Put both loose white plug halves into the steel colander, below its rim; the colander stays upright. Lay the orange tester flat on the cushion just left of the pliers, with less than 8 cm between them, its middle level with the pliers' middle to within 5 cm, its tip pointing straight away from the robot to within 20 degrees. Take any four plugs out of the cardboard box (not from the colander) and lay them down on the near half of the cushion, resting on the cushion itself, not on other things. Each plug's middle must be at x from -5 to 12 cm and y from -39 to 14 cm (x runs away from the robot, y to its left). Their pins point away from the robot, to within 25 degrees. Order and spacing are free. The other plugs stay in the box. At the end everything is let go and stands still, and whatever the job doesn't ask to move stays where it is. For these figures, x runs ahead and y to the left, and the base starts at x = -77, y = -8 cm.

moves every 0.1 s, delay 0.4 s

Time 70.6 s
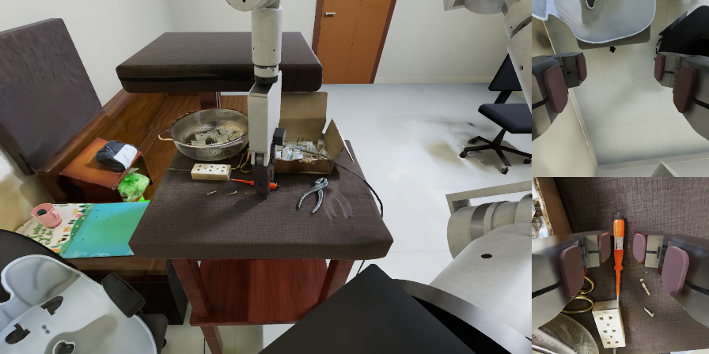C540 R500615380500600500475500403041e573486348 L345625267504600496599495488102e338584229 E465540

R499502491500500500489
R499501494500500500494
R500501499
R500501500500500500495
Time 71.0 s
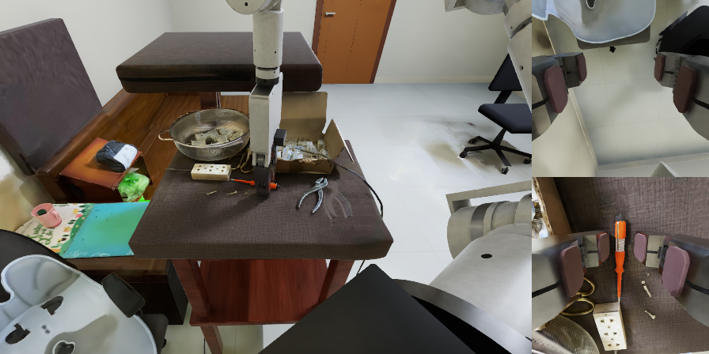C540 R501617380500600500474500403039e573486348 L345625267504600496599495488102e338584229 E465540

R500501499500500500493
hold
hold
hold
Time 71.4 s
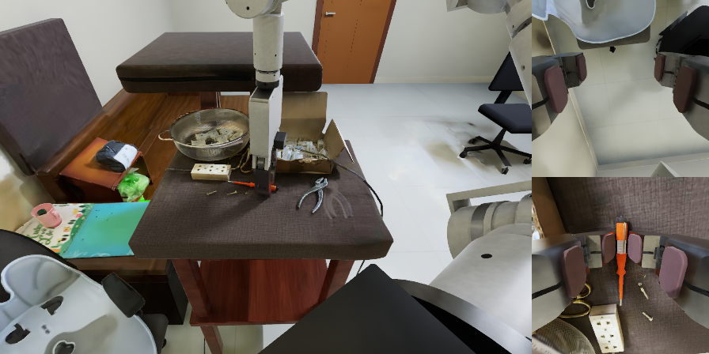C540 R501617379500600500474500403019e573486348 L345625267504600496599495488102e338584229 E465540

R500500500500500500505
R500497501
R500495500
R500490500
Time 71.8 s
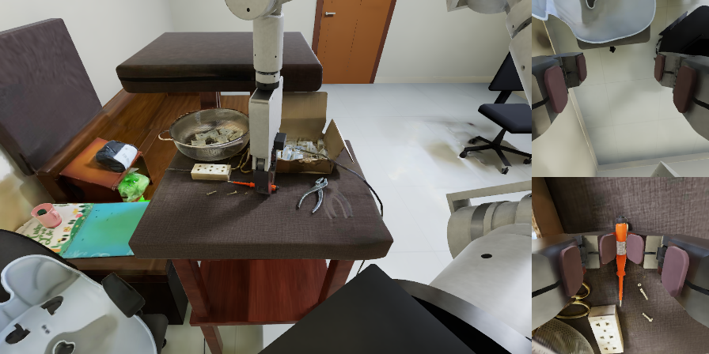C540 R501618379500600500474500403019e573486348 L345625267504600496599495488102e338584229 E465540

R500485500
R499481500
R499480500
R499488501
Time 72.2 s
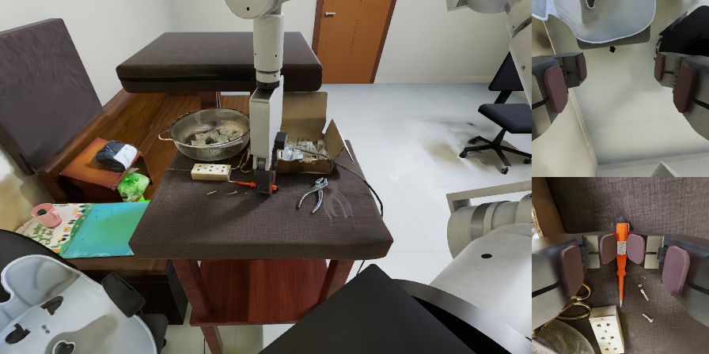C540 R502616379501600500473500404018e573486347 L345625267504600496599495488102e338584229 E465540

R499496500
hold
hold
hold
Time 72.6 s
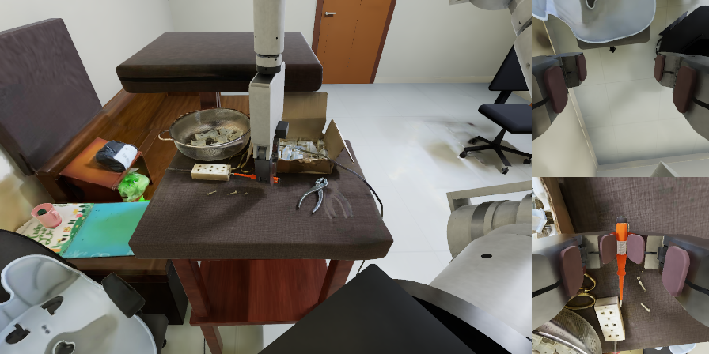C540 R502610379501600500473500404018e574485346 L345625267504600496599495488102e338584229 E465540

R502497496500509500500
R505493491500519500500
R508496486500529499500
R509501483500538499500
R510502482501539500500
R511502482501539500500
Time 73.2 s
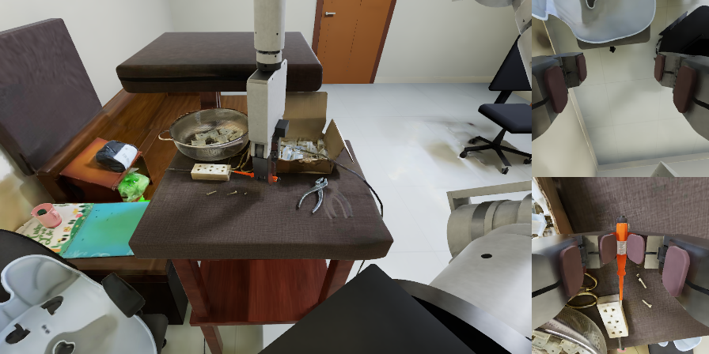C540 R502608377500600499460499408018e574483343 L345625267504600496599495488102e338584229 E465540

R512502482500539500500
R511502482500539500500
R509504486501534499500
R508506489501528499500e505496491
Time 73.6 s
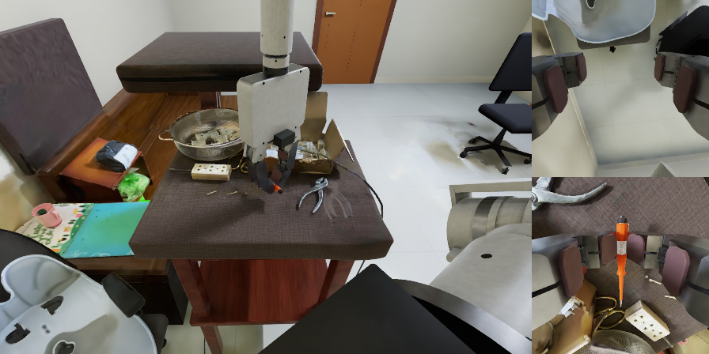C540 R505609369500600499419499441018e574478334 L345625267504600496599495488102e338584229 E465540

R505511494500514500500e510501507
R501515496
R501511498
R501506500e506504513
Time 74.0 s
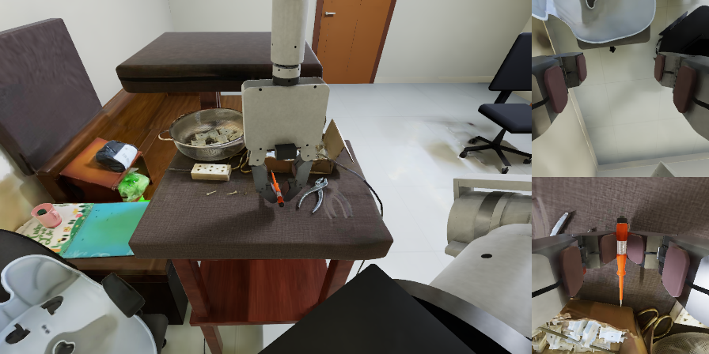C540 R510611362500600499400500500018e574474324 L345625267504600496599495488102e338584229 E465540

R500504500e508504515
R500503498
R500501499500500500516
R500500500500501500516
